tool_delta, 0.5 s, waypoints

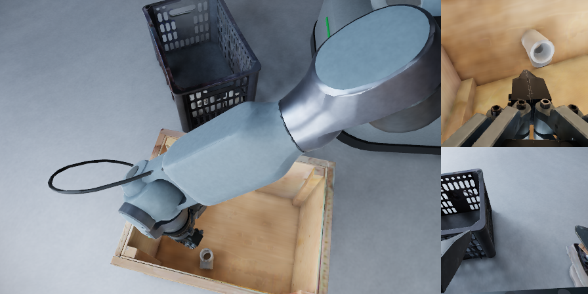R 70 464 1042, -80 57 -16, -21 -2 98, 101. L -83 741 111, 10 98 -14, 88 -16 -44, 0. Camera 862, -2 89 46, 100 2 0

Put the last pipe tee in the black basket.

L500503560499498504501
